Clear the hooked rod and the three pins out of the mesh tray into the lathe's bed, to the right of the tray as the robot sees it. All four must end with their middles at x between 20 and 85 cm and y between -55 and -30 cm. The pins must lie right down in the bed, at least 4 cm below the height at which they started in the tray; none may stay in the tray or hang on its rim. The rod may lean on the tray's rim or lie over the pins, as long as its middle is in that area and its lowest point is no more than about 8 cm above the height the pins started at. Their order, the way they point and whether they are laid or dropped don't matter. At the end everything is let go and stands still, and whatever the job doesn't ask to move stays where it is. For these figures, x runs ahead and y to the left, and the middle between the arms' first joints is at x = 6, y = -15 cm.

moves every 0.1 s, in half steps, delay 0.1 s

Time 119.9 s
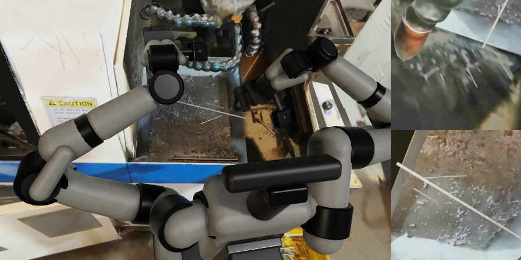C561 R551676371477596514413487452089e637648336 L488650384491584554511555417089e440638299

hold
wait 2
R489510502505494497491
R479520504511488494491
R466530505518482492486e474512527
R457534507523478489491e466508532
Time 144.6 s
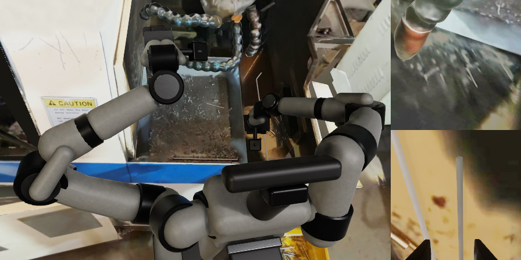C561 R582760395533594511406532512027e617651349 L488650384491584554511555417089e440638299

R503504503
R503502503
R500502500
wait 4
R506474499503508505500
R513446499506516510500
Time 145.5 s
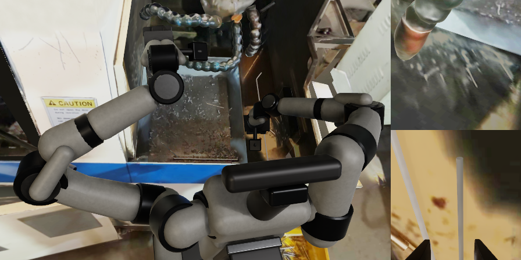C561 R582761395533594511406532512027e618650348 L488650384491584554511555417089e440638299

R517414496509524514500
R522390503515530516500
R512382501517532516500
R505384495515534516500
R486392491513534515500
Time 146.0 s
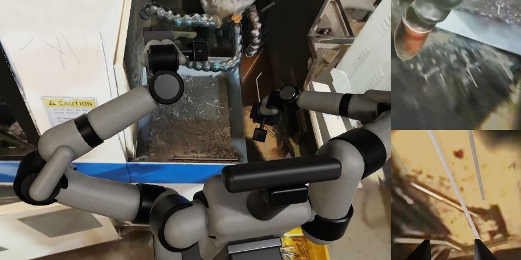C561 R584738395523596515408516536027e627637340 L488650384491584554511555417089e440638299

R471398494513536513500
R448410495514536509500
R429420495514534509500e497492503
R423442495512530509500e487506520
R424462493508528508500
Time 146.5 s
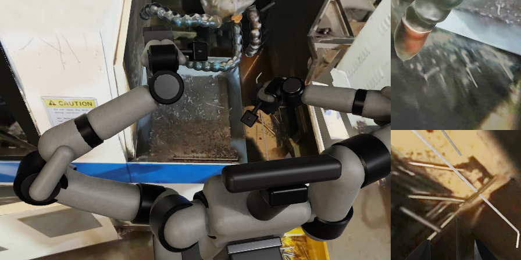C561 R574715395520595522424501565027e629628335 L488650384491584554511555417089e440638299

R440484485501520504500
R432486491505522505500
R427492496507530506500
R440496495505518505500
R447512501505520503500
